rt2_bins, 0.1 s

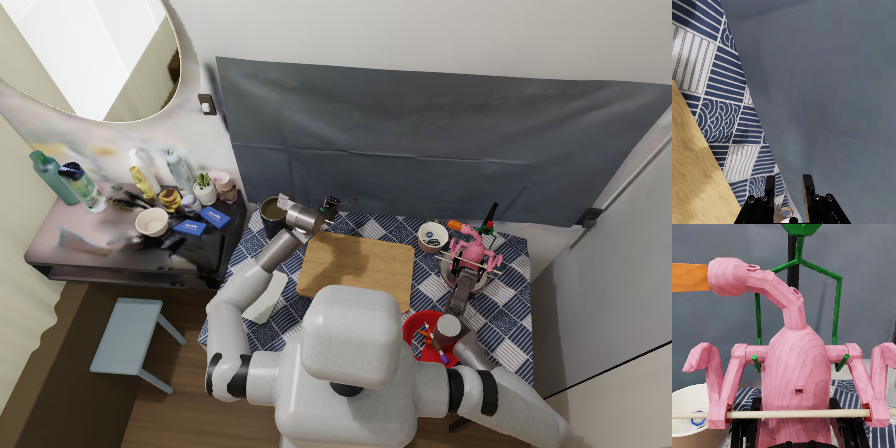R 465 -378 128, 93 -36 0, -36 -93 1, 61. L 602 62 182, 70 -30 -65, 61 -22 76, 25. Camera -181 10 1243, 56 4 -83, 7 -100 0

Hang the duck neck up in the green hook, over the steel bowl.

0 128 127 127 128 128 127 39 128 128 128 128 128 128 162
